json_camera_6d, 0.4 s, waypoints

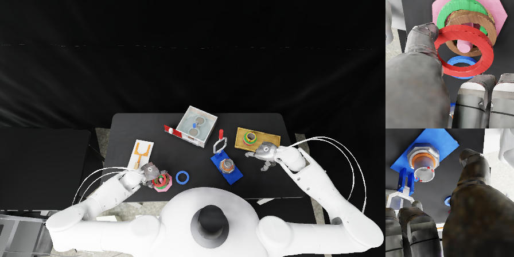R 329 168 1095, 1 44 90, 66 67 -33, 83, tips -52 -54 197, -49 -150 196, -18 -80 94, 2 -80 88, 23 -81 82. L -202 283 1203, 0 45 90, 62 -70 35, 76, tips -50 60 197, -51 151 197, -17 77 97, 3 78 91, 24 78 85. Camera 1295, -1 -45 -90
{"right": {"position": [0.329, 0.168, 1.095], "rotation": [0.747, -0.599, 0.288, 0.665, 0.668, -0.333], "gripper": 0.083, "thumb": [-0.052, -0.054, 0.197], "index": [-0.049, -0.150, 0.196], "middle": [-0.018, -0.080, 0.094], "ring": [0.002, -0.080, 0.088], "little": [0.023, -0.081, 0.082]}, "left": {"position": [-0.202, 0.283, 1.203], "rotation": [-0.782, -0.556, 0.280, 0.623, -0.701, 0.347], "gripper": 0.076, "thumb": [-0.050, 0.060, 0.197], "index": [-0.051, 0.151, 0.197], "middle": [-0.017, 0.077, 0.097], "ring": [0.003, 0.078, 0.091], "little": [0.024, 0.078, 0.085]}}

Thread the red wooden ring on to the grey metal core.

{"right": {"position": [0.329, 0.168, 1.095], "rotation": [0.748, -0.598, 0.289, 0.664, 0.669, -0.333], "gripper": 0.086, "thumb": [-0.052, -0.055, 0.197], "index": [-0.049, -0.150, 0.196], "middle": [-0.018, -0.080, 0.094], "ring": [0.002, -0.080, 0.088], "little": [0.023, -0.081, 0.082]}, "left": {"position": [-0.166, 0.263, 1.208], "rotation": [-0.791, -0.528, 0.311, 0.609, -0.728, 0.313], "gripper": 0.071, "thumb": [-0.050, 0.060, 0.197], "index": [-0.051, 0.151, 0.197], "middle": [-0.017, 0.077, 0.097], "ring": [0.003, 0.078, 0.091], "little": [0.024, 0.078, 0.085]}}
